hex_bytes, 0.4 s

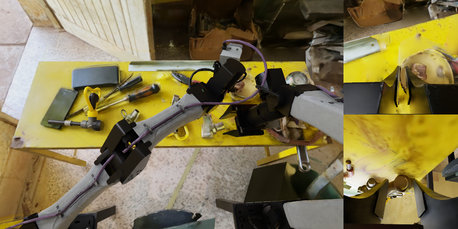R 201 576 199, -28 96 6, 11 9 -99, 50. L 228 559 384, 48 39 79, 88 -25 -41, 11. Camera 613, 2 92 38, 100 -3 0

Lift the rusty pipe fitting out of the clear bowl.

81688949D84B7FD79A68F800800800800800800FFF
